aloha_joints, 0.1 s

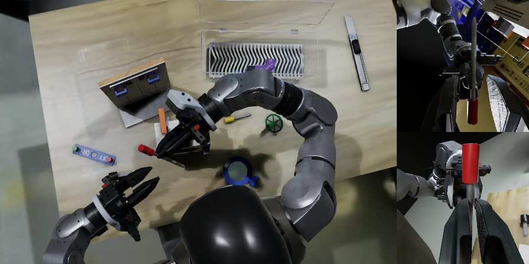R joints -54 -45 24 -14 89 54 38, 204 41 222, -22 97 -7, 84 15 -52, 5. L joints -3 52 30 -35 94 -65 48, 177 80 197, 17 -98 -5, 83 17 -53, 26. Camera 100 19 931, 15 -8 -99, -46 -89 0
[-0.058, 0.902, 0.532, -0.603, 1.640, -1.136, 0.843, 0.32, -0.934, -0.791, 0.416, -0.239, 1.558, 0.934, 0.663, 0.06]

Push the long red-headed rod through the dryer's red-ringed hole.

[-0.058, 0.901, 0.531, -0.603, 1.638, -1.135, 0.842, 0.32, -0.936, -0.790, 0.412, -0.244, 1.565, 0.933, 0.666, 0.00]
